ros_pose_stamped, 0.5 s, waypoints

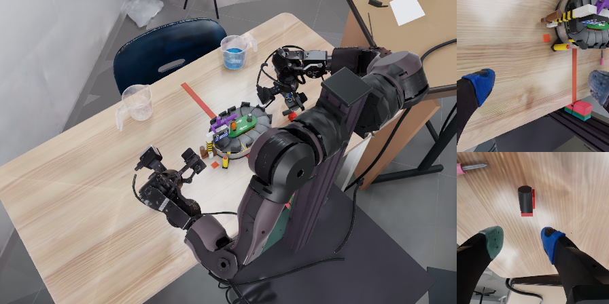R 283 -177 87, -6 -22 -97, 97 -23 -1, 37. L 239 241 156, 42 -52 -75, -7 -84 54, 92. Camera -261 462 1105, 43 -31 -85, -59 -81 0
right_pose: {position: {x: 0.2826, y: -0.1765, z: 0.0874}, orientation: {x: 0.780, y: 0.616, z: -0.092, w: 0.068}}
right_gripper: {position: 0.0372}
left_pose: {position: {x: 0.2395, y: 0.2409, z: 0.1561}, orientation: {x: 0.935, y: 0.027, z: 0.215, w: 0.282}}
left_gripper: {position: 0.0924}

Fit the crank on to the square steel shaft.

right_pose: {position: {x: 0.2862, y: -0.1860, z: 0.0445}, orientation: {x: 0.762, y: 0.634, z: -0.100, w: 0.082}}
right_gripper: {position: 0.0356}
left_pose: {position: {x: 0.2396, y: 0.2410, z: 0.1562}, orientation: {x: 0.935, y: 0.027, z: 0.215, w: 0.282}}
left_gripper: {position: 0.0925}
